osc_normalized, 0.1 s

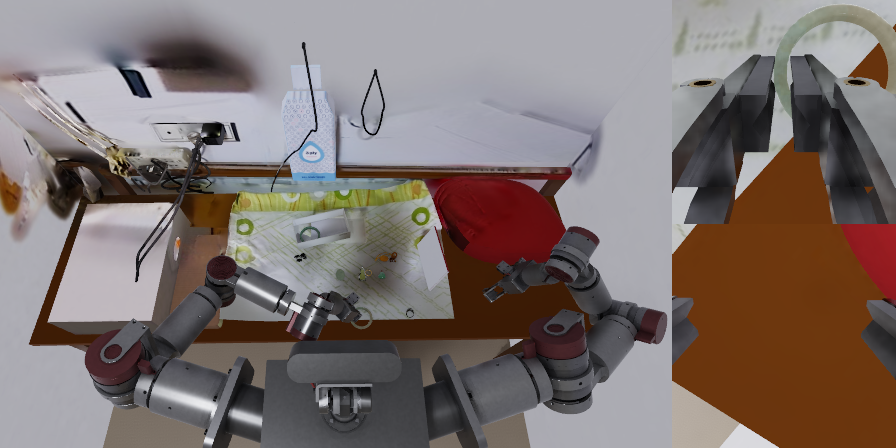R 319 -460 148, 31 2 -95, 62 -76 19, 82. L 275 -40 22, 22 -26 -94, -74 -67 1, 8. Camera -120 0 1280, 49 1 -87, -1 -100 -2

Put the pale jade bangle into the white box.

[0.000, 0.000, 0.000, 0.000, 0.000, 0.000, -0.99, -0.001, 0.002, -0.005, 0.000, 0.000, 0.000, 1.00]
